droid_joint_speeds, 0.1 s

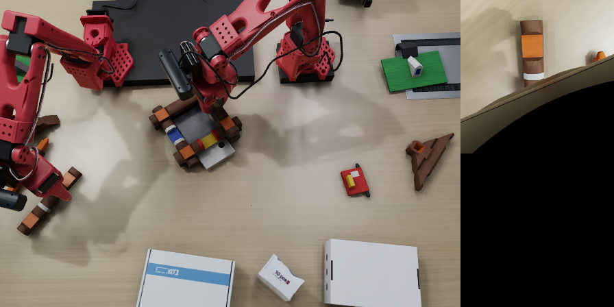R joints 16 22 5 61 69, 219 -252 17, 2 -1 -100, -64 -77 -1, 34. L joints 64 4 22 64 7, 87 14 37, 1 0 -100, -51 86 0, 19. Camera 408 37 641, -36 1 -93, 4 100 -1

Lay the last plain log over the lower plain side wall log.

[-0.01, -0.02, -0.06, 0.05, 0.08, 0.71, 0.00, -0.03, 0.05, -0.01, 0.00, 0.95]
